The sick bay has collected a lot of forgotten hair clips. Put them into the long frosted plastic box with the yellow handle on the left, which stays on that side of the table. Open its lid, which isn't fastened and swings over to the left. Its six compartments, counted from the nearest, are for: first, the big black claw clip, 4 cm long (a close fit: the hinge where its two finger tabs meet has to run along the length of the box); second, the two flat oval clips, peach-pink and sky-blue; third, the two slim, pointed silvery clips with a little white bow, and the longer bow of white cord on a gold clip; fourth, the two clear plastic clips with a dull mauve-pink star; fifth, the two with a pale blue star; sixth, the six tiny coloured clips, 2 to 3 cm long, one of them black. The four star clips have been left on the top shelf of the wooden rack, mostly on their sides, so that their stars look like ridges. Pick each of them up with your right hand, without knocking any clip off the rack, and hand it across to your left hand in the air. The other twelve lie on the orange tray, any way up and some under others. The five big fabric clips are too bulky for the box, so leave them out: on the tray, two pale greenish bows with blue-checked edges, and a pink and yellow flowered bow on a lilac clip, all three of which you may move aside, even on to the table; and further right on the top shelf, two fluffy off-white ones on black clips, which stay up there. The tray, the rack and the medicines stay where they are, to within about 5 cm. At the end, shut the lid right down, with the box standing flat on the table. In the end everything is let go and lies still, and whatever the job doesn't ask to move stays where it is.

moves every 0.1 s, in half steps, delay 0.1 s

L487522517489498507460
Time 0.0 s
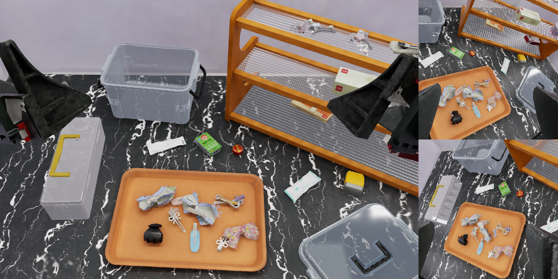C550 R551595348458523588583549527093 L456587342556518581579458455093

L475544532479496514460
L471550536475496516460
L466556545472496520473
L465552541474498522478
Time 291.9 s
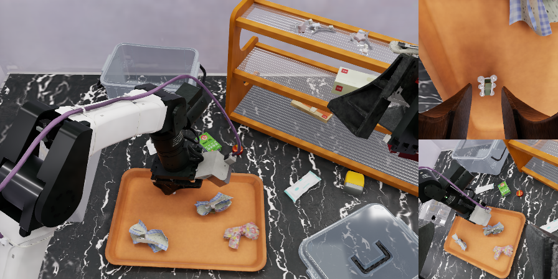C550 R551596348458523588583549527093 L481684372517598497480501402024

L498514498496498502489
L498512498496498502489
L498508500498498502491
L498508502498498502491
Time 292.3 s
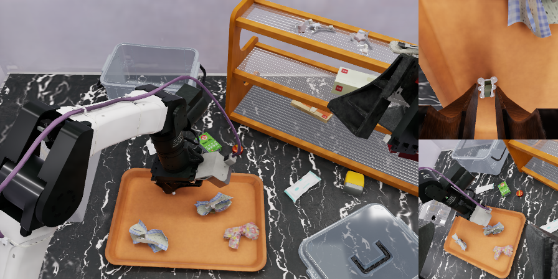C550 R551596348458523588583549527093 L481684371517599496480500402016

L498508502498498502494
L498508502500498502495
L498508502500500500504
L498508502
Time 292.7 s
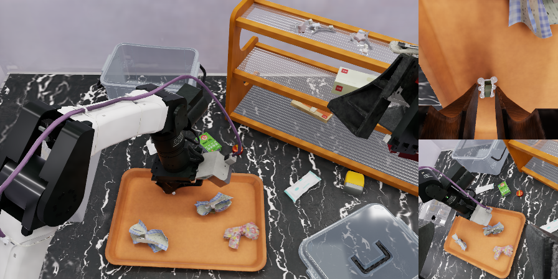C550 R551596348458523588583549527093 L481684371516599496481499402016

L498508502
L500508500
L500508500
L500508500
L500508500
L500508500
L500508500
L500508500
L500508500
L500508500
L500508500
L500494500
L500478502
L498450502
L498420502500498500500
L498412502
L485398509506486496500
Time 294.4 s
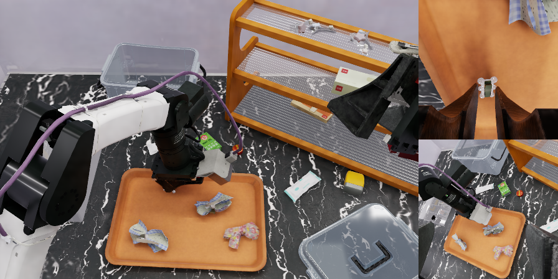C550 R551596348458523588583549527093 L481680372516599495481498402016

L467394511505474494500
L465402509505474494500
L456390524511464491500
L452382532517458487500
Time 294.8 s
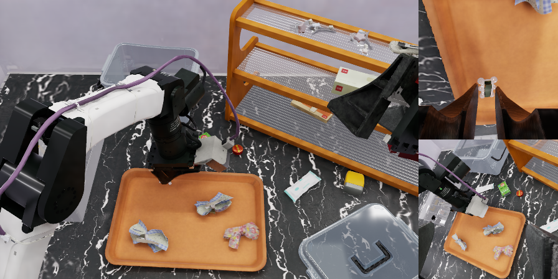C550 R551596348458523588583549527093 L478676373515599495490496401016

R510490519497506488460 L449382536519450484500
R519482539492514479460 L443384541521446484500
R526470554491520469468 L443392543523444482500
R531470560489522463495 L445402541523444482500
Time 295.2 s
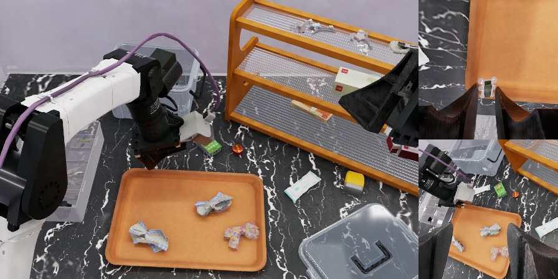C550 R552593351461526589585546524054 L470669378518598502513499401016

R535480555487524461500 L449410542523446482500
R540482551487526459500 L449418542523446484500
R540482553487526459500 L449430540523444484500
R539490559487526459500 L447434542525444484500
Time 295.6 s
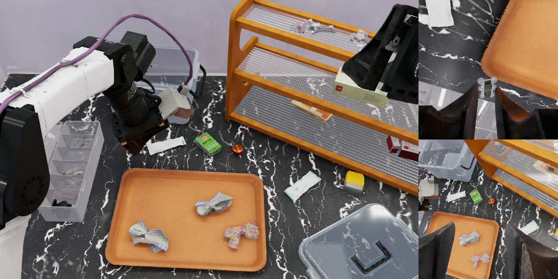C550 R556589363475536590594533512051 L462665383521597511538502408016

R538502567485524461500 L447436542525446486500
R534512573485524461500 L447436542525446486500
R527512556489518469500 L457438538525458490500
R523514556492516473500 L459440533523460492500
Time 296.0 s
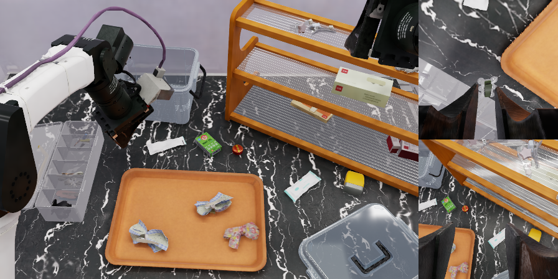C550 R560589377493546589599516499051 L454664389522595521562503422016

R519514559494514474500 L457438534525460492500
R517504559496512478500 L459436533525462492500
R509512567496510480500 L449436536525458492500
R508520570497510482500 L445434541526454494500
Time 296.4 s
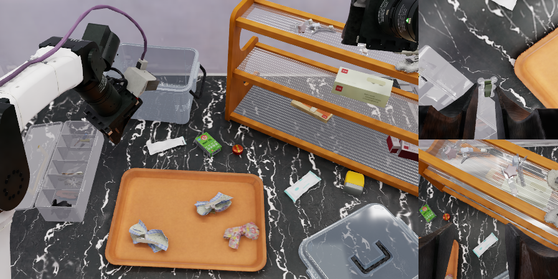C550 R562593387503549587600506494051 L449665392520594527575503433016

R504514554499508486500 L455436536526460494500
R499516556501506490500 L449436538526456494500
R495514561505502494500 L445438541526452494500
R492496549510502495500 L437438545528446494500
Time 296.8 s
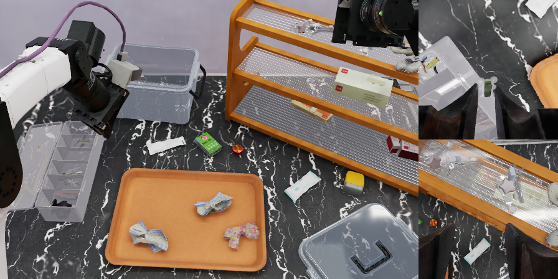C550 R563600396508554584600500491051 L443665396517593533586502449016

R493486535510500497500 L430440550527442492500
R497476516510502497500 L430446550527442492500
R499466508512502499500 L436452547526446494500
R498466506512502499500 L449456538524456496500
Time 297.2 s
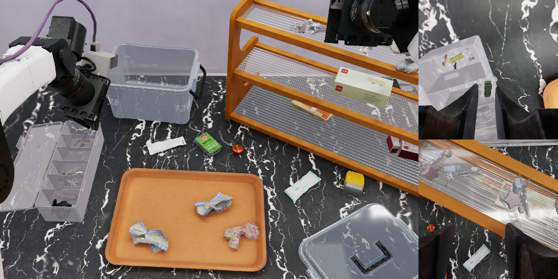C550 R562602400508554584600500491051 L435663401511590542596501473016

R498472504510500499500 L458466531520464498500
R498474502510500499500 L466474527518470499500
R496480502506500500500 L468480525516474499500
R498488498 L466482523516478501500
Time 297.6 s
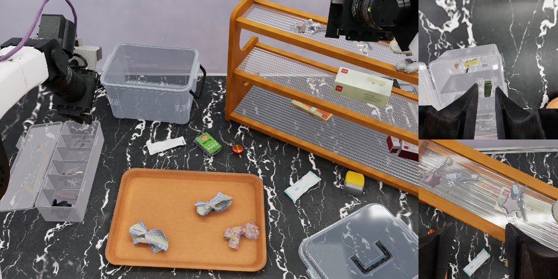C550 R562600400509551586600500490051 L432663403508589546599499485016

R498490496 L466484521514480501500
L468484521514482503500
R500504496 L470484521514482503500
R500504496 L470484521514482503500
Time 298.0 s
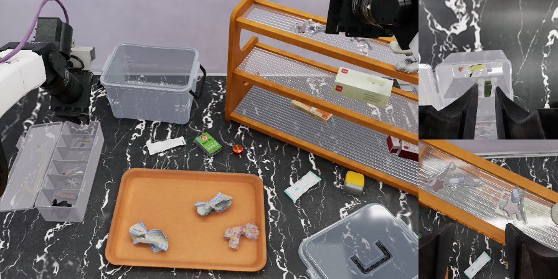C550 R562598401509549587599500490051 L430666405505588548600498493016

R500504496 L473480518512486503500
R500504496 L475476516512488503500
R500504496 L477472514512492505500
R502504496 L479468514512492505500
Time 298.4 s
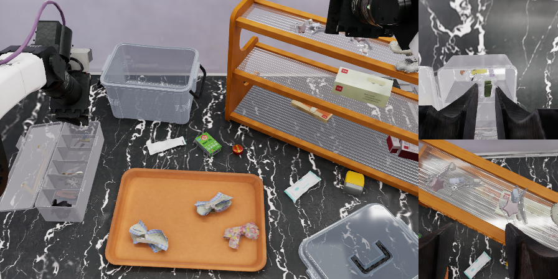C550 R562598401509549587600500490051 L429667406504588548600497496016

R502504496 L479468512512494505500
R502504496 L479468510510494505500
R502504496 L483470509510494503500
R502504498 L487470507508496503500
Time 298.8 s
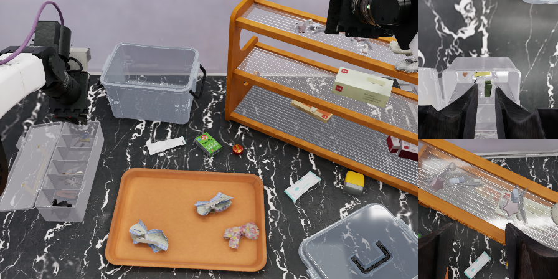C550 R562598401509549587600500490051 L427667406502587549600499498016

R502504498 L494472504508498501500
R500502498 L500472502508500501500
L502474502506502500500
L502480502
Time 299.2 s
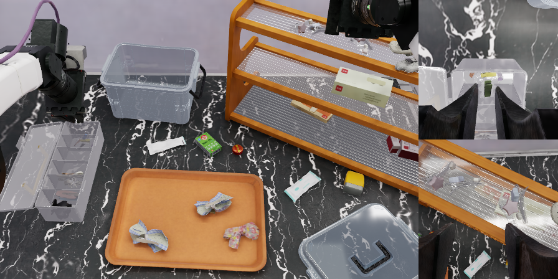C550 R562598400509550586600500490051 L426664407500585552600500499016

L502492502
hold
L502504502
L502504502
L502504502
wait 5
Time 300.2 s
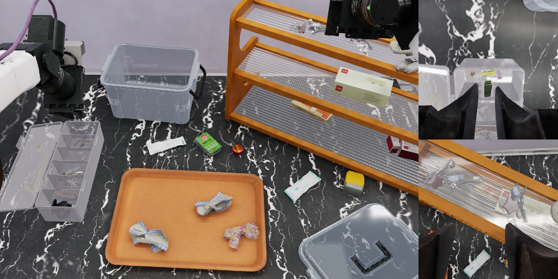C550 R562599400509550586599500490051 L426663407500585553600500499016

L500504500
L500506498
L502508498
L502510496
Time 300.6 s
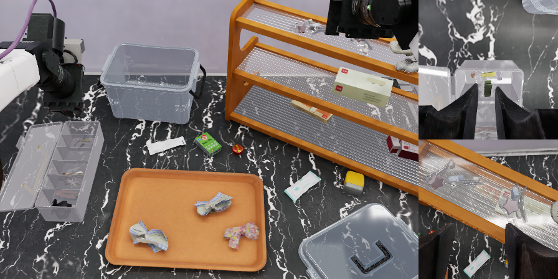C550 R562598400509550586600500490051 L426662407500584554600500499016

L500508498
L502508498
L502508498
L500506498
hold
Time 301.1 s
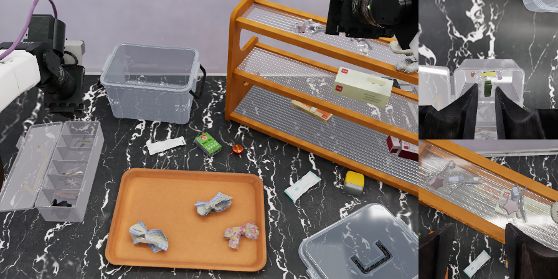C550 R562598400509550586600500490051 L426663407500585553600500499016

hold
hold
R514502499494490498476
R526502496488478497476
R534504495482472497482
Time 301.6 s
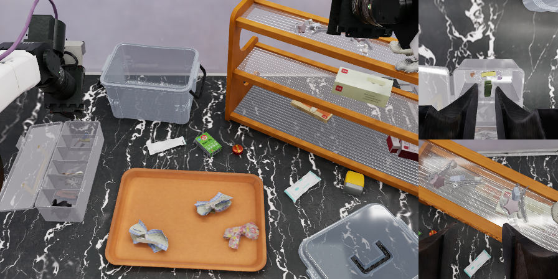C550 R561597400507550586600500492036 L426663407501585553600500499016

R540514497478470496500
R530532498474470496500
R518546495472470496500
R513546493472472496500
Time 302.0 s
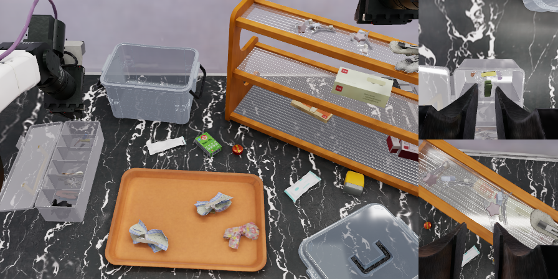C550 R568594400497554584600498505027 L426663407501585553600500499016

R513538491476474498500
R511532493482482497500
R511532493482484499500
R511532493482484499500
